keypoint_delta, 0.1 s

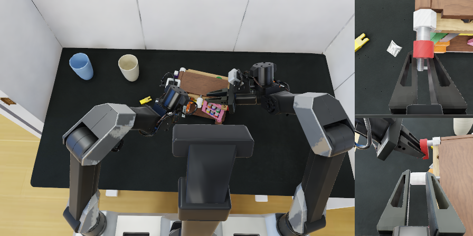R 102 766 399, -95 29 11, 17 21 96, 21. L -19 837 415, 15 74 66, 98 -1 -21, 16. Camera 968, -1 92 39, 100 1 0

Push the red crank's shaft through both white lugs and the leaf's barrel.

R500500500499499495501501504 L499499498486502501517501495
